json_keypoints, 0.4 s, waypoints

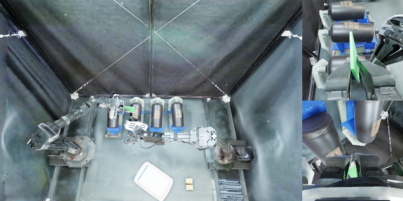R 191 128 172, 69 49 -53, -6 77 64, 0. L 227 138 223, 3 -87 -49, -99 4 -13, 4. Camera -227 -1 1260, 45 0 -89, 2 -100 1
{"right": {"points": [107.9, 68.6, 234.8, 191.6, 120.2, 165.3, 190.5, 135.5, 178.1]}, "left": {"points": [222.3, 243.0, 281.5, 214.9, 138.9, 221.2, 238.2, 138.0, 224.4]}}

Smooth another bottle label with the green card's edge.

{"right": {"points": [113.0, 54.7, 225.9, 205.2, 89.8, 156.9, 203.3, 107.4, 166.2]}, "left": {"points": [216.9, 213.7, 265.1, 210.0, 111.1, 202.5, 229.9, 110.5, 204.4]}}
